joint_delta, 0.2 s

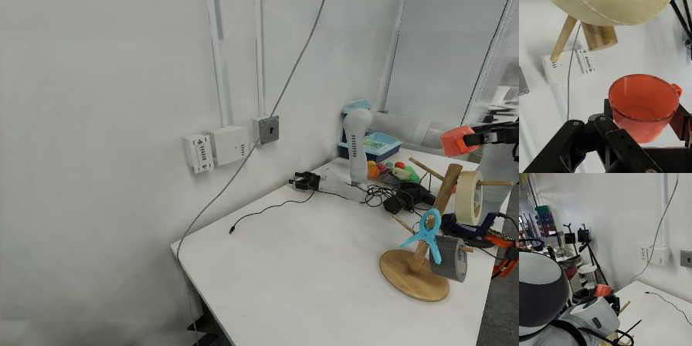R joints -142 33 110 -148 74 133 -117, 503 -91 411, 74 65 -19, -59 76 28, 54. Camera 441 470 560, 70 -55 -45, -64 -77 -5

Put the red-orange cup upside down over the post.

R503492484514508507494460
